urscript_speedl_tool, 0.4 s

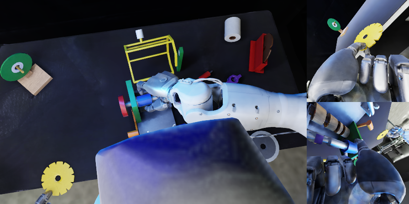R -25 691 189, -32 94 -12, 33 0 -94, 43, tips -51 -68 203, -48 -122 203, -26 -75 100, -5 -78 94, 13 -85 83. L -365 813 -111, 37 11 92, 3 99 -13, 2, tips -37 90 189, -38 99 190, -25 76 99, -4 78 94, 15 84 84. Camera 814, 0 97 26, 100 0 0

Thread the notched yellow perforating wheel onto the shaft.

speedl(in_tool([0.011, 0.007, -0.095, 0.01, 0.00, -0.03]), a=5) # right
rq_move(133) # right
set_thumb([0.000, 0.000, 0.000]) # right
set_index([0.000, 0.000, 0.000]) # right
set_middle([0.000, 0.000, 0.000]) # right
set_ring([0.000, 0.000, 0.000]) # right
set_little([0.000, 0.000, 0.000]) # right
speedl(in_tool([0.000, 0.000, 0.000, 0.00, 0.00, 0.00]), a=5) # left
rq_move(255) # left
set_thumb([0.000, 0.000, 0.000]) # left
set_index([0.000, 0.000, 0.000]) # left
set_middle([0.000, 0.000, 0.000]) # left
set_ring([0.000, 0.000, 0.000]) # left
set_little([0.000, 0.000, 0.000]) # left
